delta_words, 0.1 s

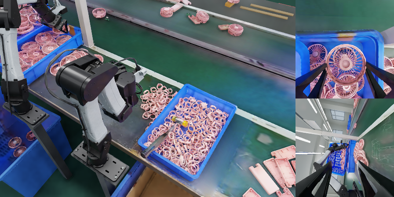R -133 607 695, -40 -1 92, 13 99 7, 62. L -478 672 1098, 20 91 36, 87 0 -49, 88. Camera 775, 0 75 66, 100 0 0

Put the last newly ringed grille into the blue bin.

R close 1 L right 1 down 21 near 2 tipnear 1 cw 1 close 12
